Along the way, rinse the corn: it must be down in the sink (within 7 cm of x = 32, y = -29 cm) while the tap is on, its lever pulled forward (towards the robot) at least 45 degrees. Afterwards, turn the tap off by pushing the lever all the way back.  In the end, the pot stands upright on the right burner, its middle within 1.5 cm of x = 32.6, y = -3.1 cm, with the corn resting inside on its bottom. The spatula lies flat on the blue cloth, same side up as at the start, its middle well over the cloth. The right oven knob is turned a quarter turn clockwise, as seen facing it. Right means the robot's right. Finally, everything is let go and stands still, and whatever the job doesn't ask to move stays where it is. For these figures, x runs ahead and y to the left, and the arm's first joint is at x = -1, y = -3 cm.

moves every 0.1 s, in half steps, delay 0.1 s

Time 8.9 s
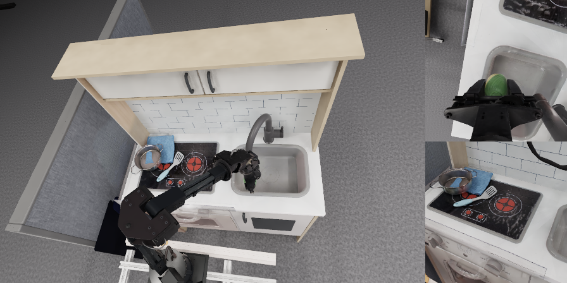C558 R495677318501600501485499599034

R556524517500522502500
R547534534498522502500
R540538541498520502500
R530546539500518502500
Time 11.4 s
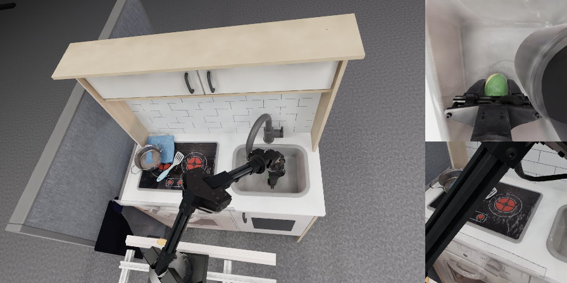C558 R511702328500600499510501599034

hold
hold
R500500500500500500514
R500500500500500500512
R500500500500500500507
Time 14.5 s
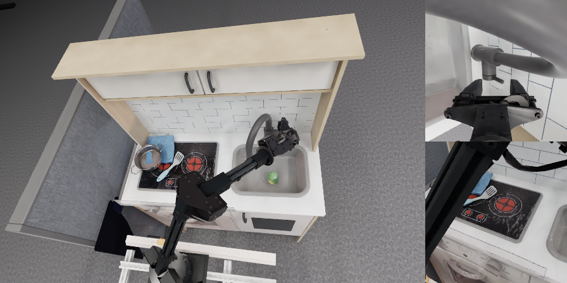C558 R522672354508577564509436576045

hold
R498500510498500502475
R501500518498500502475
R500502524500498500487
R498502526
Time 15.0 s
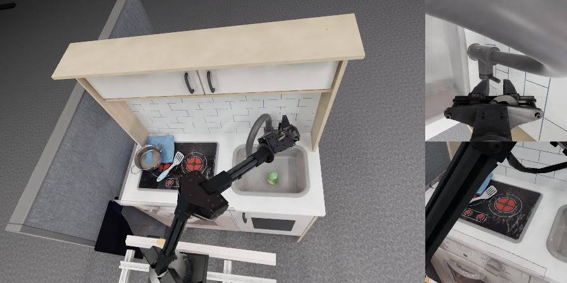C558 R523671357509577563509436576022

R500510516
R498520510
R497528504
R498528502
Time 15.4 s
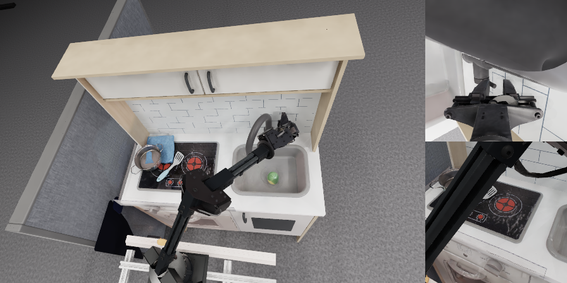C558 R522673359507577563509437577021

R500516488
R501502478504498499500
R505498470506500499500
R505500466506500499500
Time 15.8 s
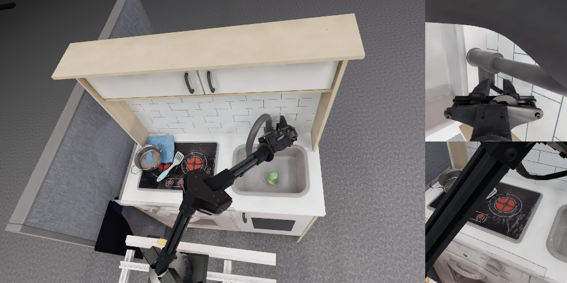C558 R521676359506577564507436576021

R505506466514502498500
R507512467525504498500
R507516469522504499500
R508518473514504498500
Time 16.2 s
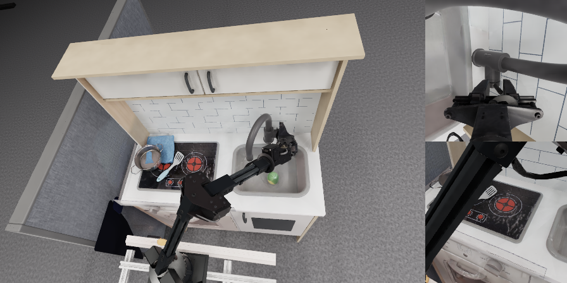C558 R521677355506567574506426567021

R507518479512504498500
R507510483506504499500
R507514483504504501500
R504516484508504499500
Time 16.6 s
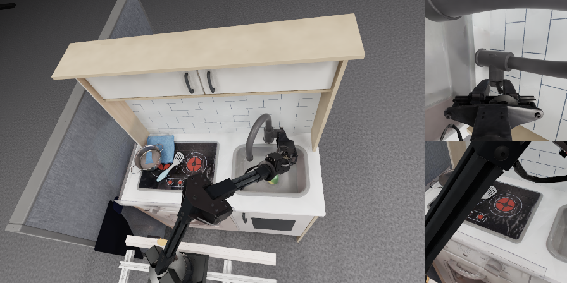C558 R520678353507560580505420560021

R505520483510504500500
R505524483508502501500
R505520483
R504516484
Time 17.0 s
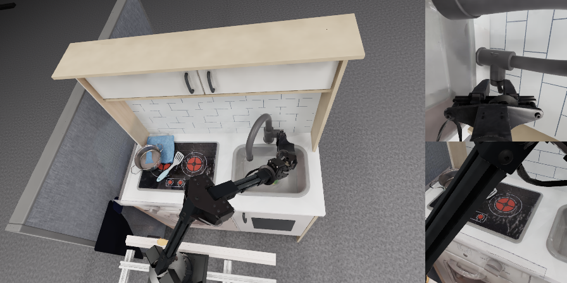C558 R521680352509554584504416554021

R506512487
R504512488
R504510488
R506510489
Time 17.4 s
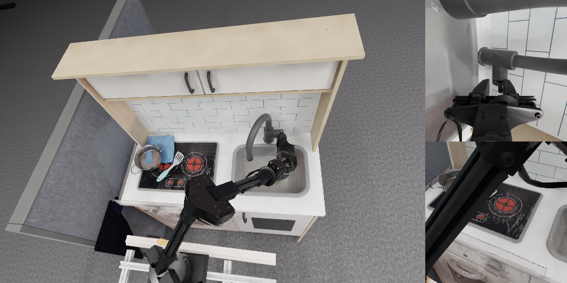C558 R521680352509554584504416554021

R503510490
R503508492
R503504494
R501504496
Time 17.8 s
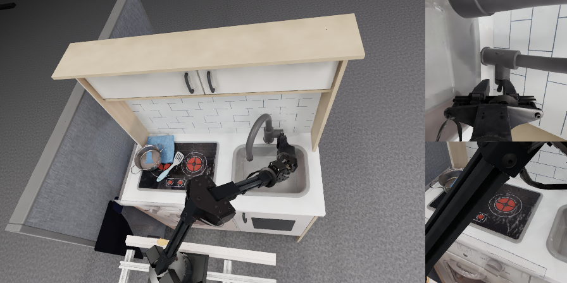C558 R521681351508555583505416554021

hold
hold
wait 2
R501488506502500498508
R500478512502500498508
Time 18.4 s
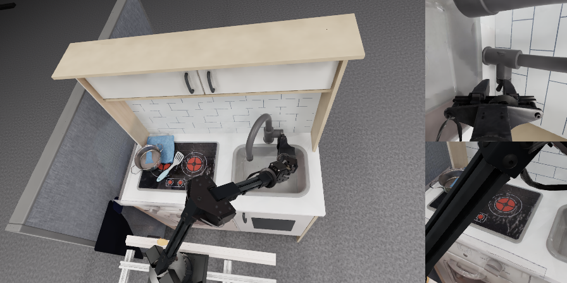C558 R521682351509555583505416555023

R501470518502500498505
R496460526
R495454530
R496454528
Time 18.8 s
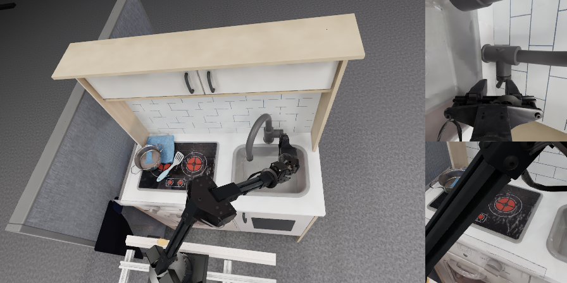C558 R522681351509556583509417555029

R493452533507496495500
R493450535509496495500
R493460535507498497500
R492466537507496495500
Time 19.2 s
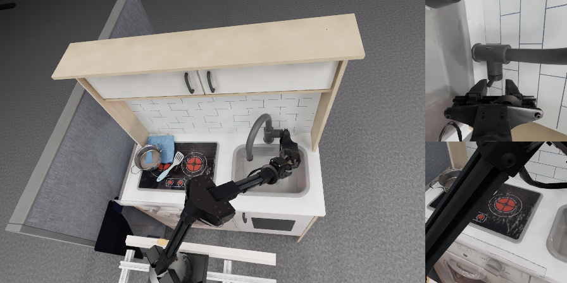C558 R523677353509555583510416554029

R492468537507496495500
R489474531505496497500
R489476533505496497500
R491480535505496497500
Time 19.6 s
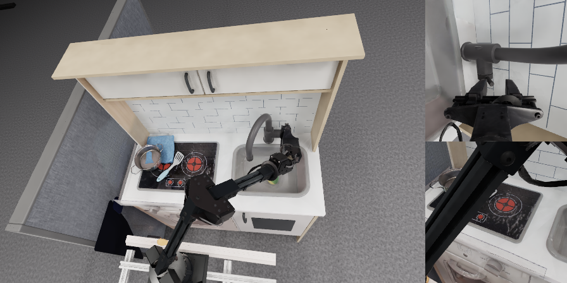C558 R524674356510552585509415552029

R490480537505496495500
R487482532505496497500
R486484528
R486486522
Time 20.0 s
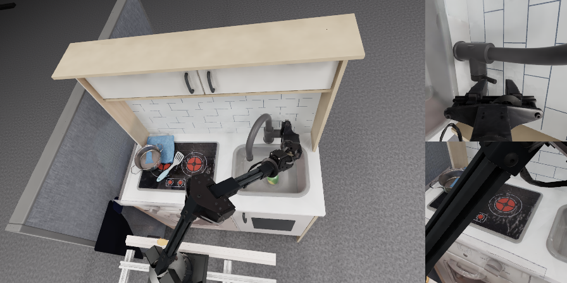C558 R525673358510551585507414550030

R486486522
R486486522
R487486520
R487488516
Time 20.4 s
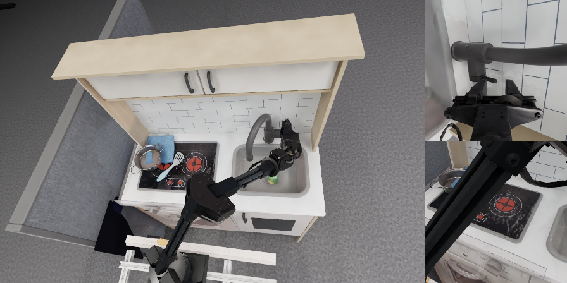C558 R525673359510551586507414550030

R490490513
R492492511
R493496509
R493498507
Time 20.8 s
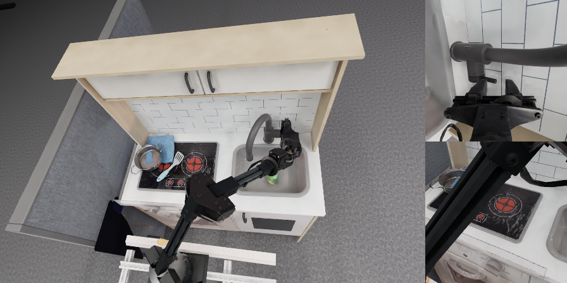C558 R525673359510551585507414551030

R493496507
R495498505
R495500503
R495500503
R495500503
R497498504
R497500504
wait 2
R497482483
R494466463
R493476456484496498500
R504488450470494495500
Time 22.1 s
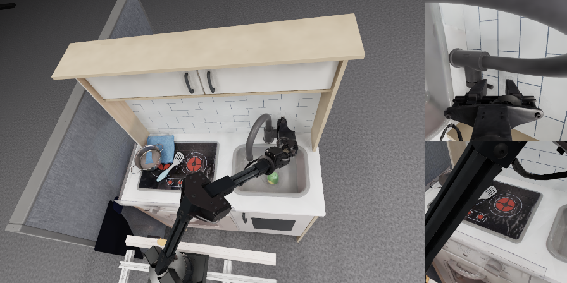C558 R521670359508553585505415552030

R515502442464494496500
R519508440464496496500
R522506439464496495500
R520506438464496496500
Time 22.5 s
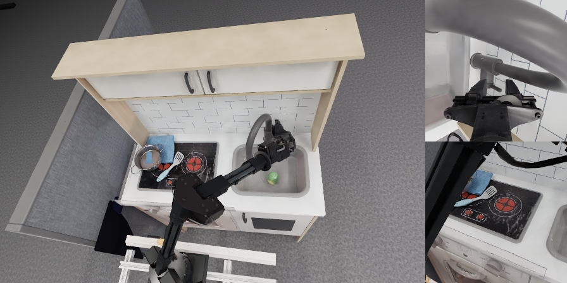C558 R517671353502572569497431572030

R519506440464496496500
R517506442464496496500
R515506444464496496500
R515506442464496496500
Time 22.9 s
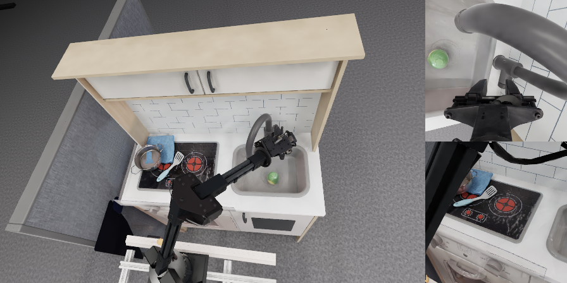C558 R516673346499588548487452587030

R513508441464496496500
R513508441462496496500
R511508443462496496500
R511506445462498496500
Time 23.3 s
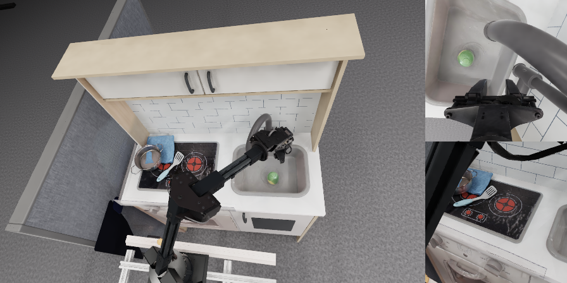C558 R514674340500597524477476594030

R496512433474498500500
R486516419488496500500
R485514413492496499500
R480508418494496499500
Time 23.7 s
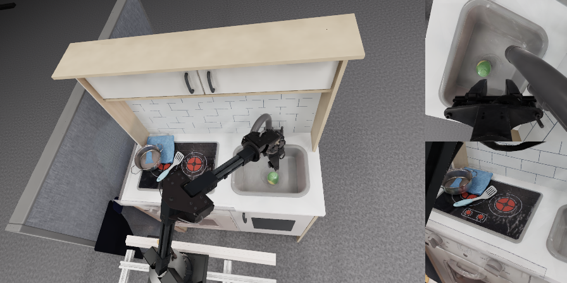C558 R508677332499600510469491595030

R474508421496496499500
R468510420496496499500
R487504439
R470504457494496501500
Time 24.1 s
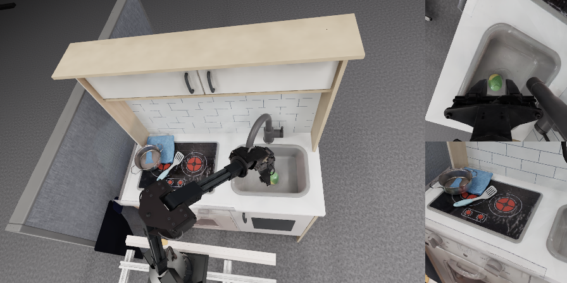C558 R501678322500600509463492593030

R454504469496494499500
R440502469496492499500
R466500472
R469500481496498499500
